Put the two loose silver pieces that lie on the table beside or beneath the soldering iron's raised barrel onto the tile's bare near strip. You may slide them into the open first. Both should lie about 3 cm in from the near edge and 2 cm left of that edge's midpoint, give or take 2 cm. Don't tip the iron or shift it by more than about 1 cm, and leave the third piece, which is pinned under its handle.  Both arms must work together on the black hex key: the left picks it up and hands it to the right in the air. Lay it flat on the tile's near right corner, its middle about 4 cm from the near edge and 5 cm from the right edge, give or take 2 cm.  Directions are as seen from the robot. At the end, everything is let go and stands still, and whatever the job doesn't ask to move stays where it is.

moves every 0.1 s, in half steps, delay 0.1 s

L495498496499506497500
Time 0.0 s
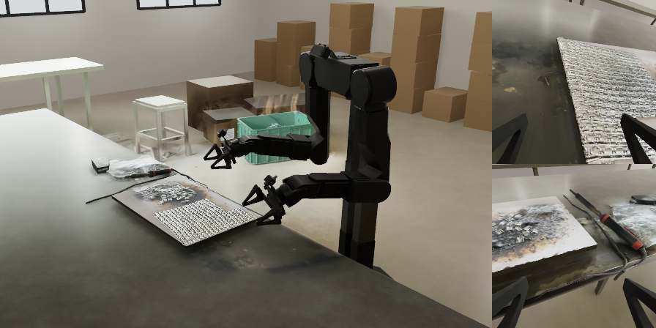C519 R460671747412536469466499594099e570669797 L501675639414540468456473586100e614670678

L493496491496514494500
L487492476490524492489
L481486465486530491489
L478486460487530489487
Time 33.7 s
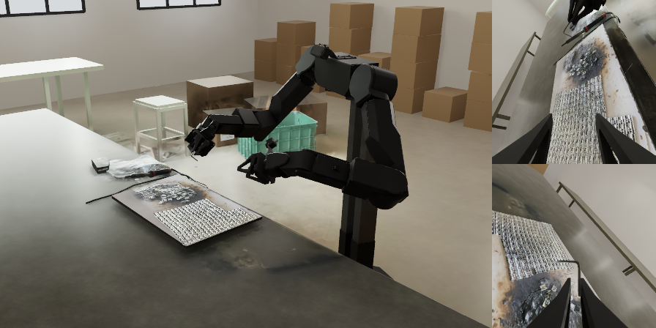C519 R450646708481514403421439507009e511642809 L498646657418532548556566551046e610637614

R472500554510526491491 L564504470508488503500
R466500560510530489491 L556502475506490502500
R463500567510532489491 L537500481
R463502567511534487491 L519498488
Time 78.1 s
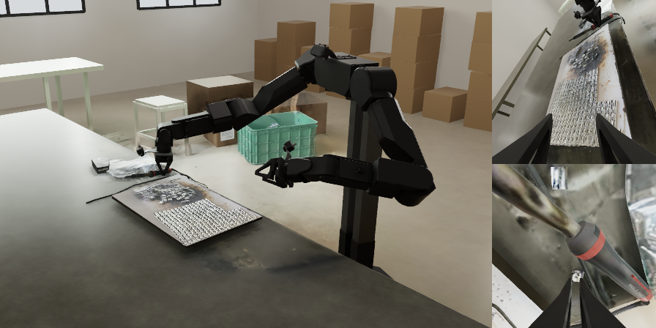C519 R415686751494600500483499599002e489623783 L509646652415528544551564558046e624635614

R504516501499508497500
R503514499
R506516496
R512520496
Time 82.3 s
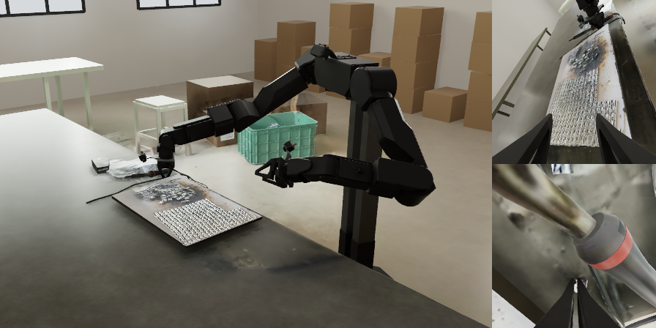C519 R418690749494600498483501599003e490625783 L509646652415528544551564558046e624635614

R510512502503494497500
R502502505
R496492505
R490486505
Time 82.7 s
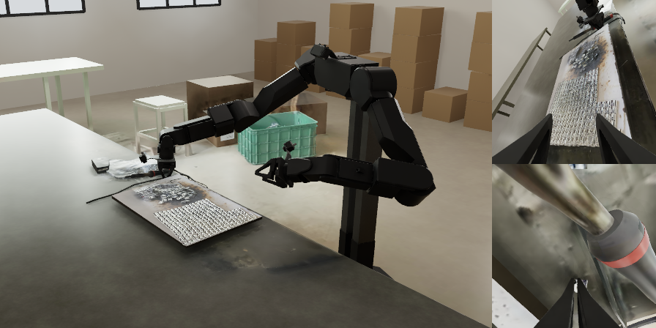C519 R418690749495600498480501598003e490624783 L509646652415528544551564558046e624635614

R492470504502496501509
R497456503501492503509
R499454504500490506516
R502462511500490506511e504498542
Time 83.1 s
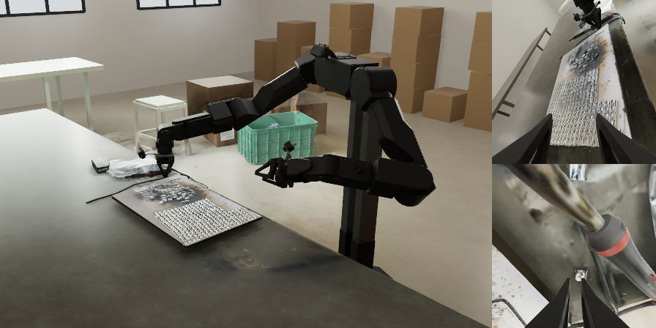C519 R417682748495600498477501597016e489623784 L509646652415528544551564558046e624635614

R507488511501494503506e502498529
R504500512506496502500
R506506502
R504506499
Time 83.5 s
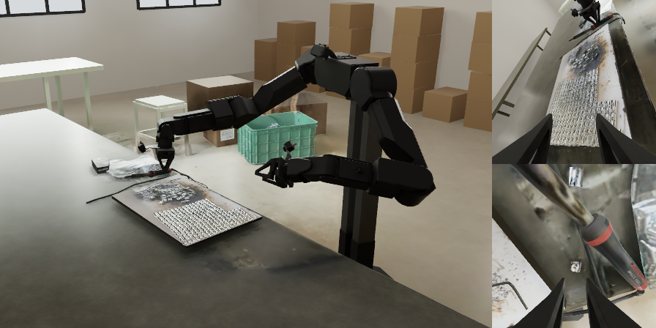C519 R417680749494600498474501597022e489622788 L509646652415528544551564558046e624635614

R504506499
R504506499
R504506499
R506506502
R504506501
R504506499
R504504499
R504504501
R504504499
R504506501
R504506501
R504506501
R504506501
R504506501
R502504501
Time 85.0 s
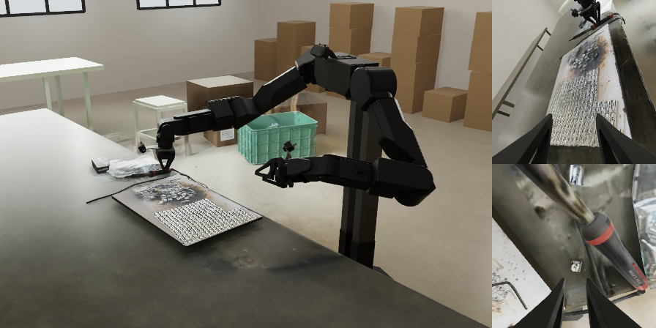C519 R418680749494600498474500597022e489622788 L509646652415528544551564558046e624635614

hold
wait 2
R500506500
R500512500
R499516504
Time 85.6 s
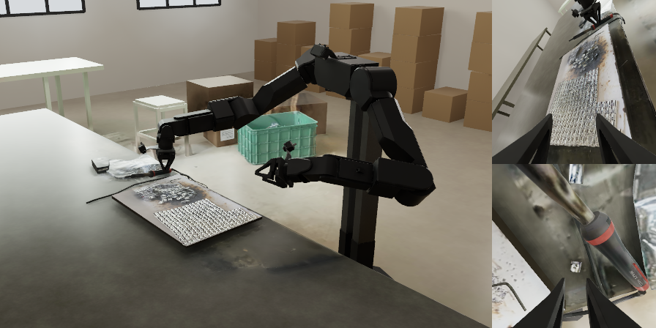C519 R418680749493600498474500597022e490623788 L509646652415528544551564558046e624635614

R502518507
R502520505
R502520501499500497500
R503522499
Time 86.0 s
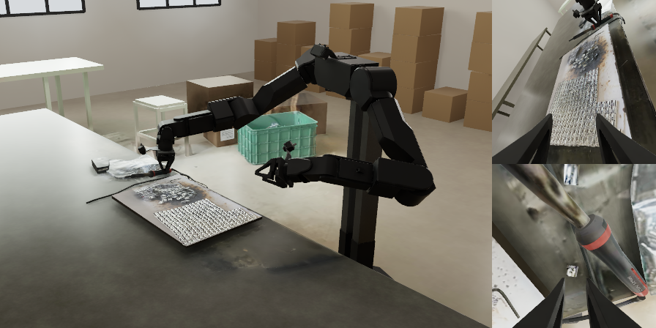C519 R417683751493600498474500596022e490623788 L509646652415528544551564558046e624635614

R501520496
R501518496
R501514496e493488495
R501512498e492488497
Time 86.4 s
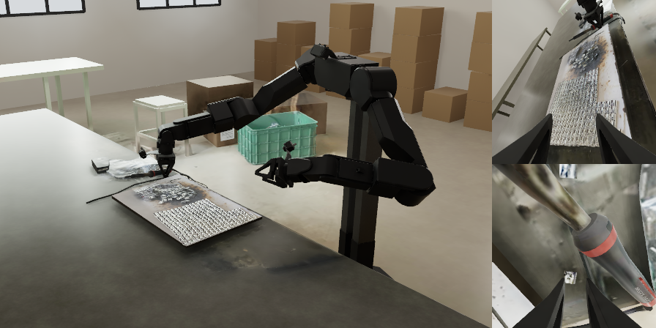C519 R418688750494600497473502596022e490623787 L509646652415528544551564558046e624635614

R497506508
R496500505
R499502504
R501504504
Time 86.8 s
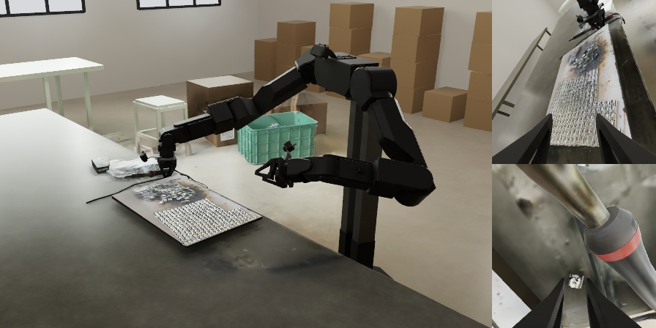C519 R419689750495600498473501596022e489623786 L509646652415528544551564558046e624635614

R502508505
R507510505
R507510505
R507510505
